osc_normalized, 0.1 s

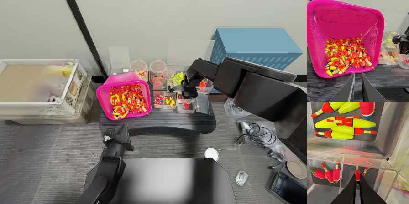R 607 -160 20, -5 0 -100, 100 5 -5, 6. L 411 136 123, 97 -14 -22, -11 -98 14, 12. Base. Camera 216 23 656, 50 -1 -87, -1 -100 0

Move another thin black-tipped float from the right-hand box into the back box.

[0.000, 0.000, 0.000, 0.000, 0.000, 0.000, 1.00, 0.000, 0.000, 0.000, 0.000, 0.000, 0.000, 0.74, 0.000, 0.000, 0.000]
